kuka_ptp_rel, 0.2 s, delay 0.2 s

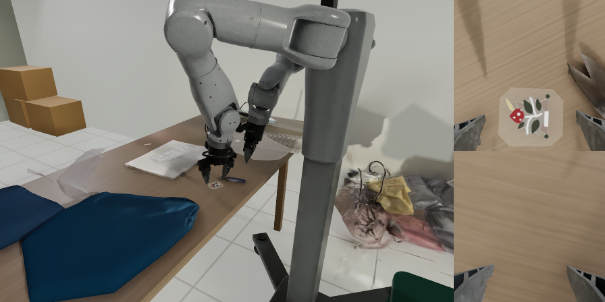R joints -19 -65 -22 -114 139 5 -70, 269 1 52, 17 4 -99, 27 -96 1, 51. L joints 168 50 -115 -117 -126 6 31, 298 176 23, 19 -8 -98, -37 -93 0, 66. Camera -215 884 510, 51 -77 -39, -83 -55 1

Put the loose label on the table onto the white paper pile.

R: PTP_REL {A1 1.41, A2 -0.41, A3 -1.26, A4 -0.11, A5 0.76, A6 -0.67, A7 0.91}
R: GRIP(49.8)
L: PTP_REL {A1 -1.29, A2 4.08, A3 3.28, A4 0.60, A5 -2.53, A6 -3.31, A7 -2.51}
L: GRIP(64.5)
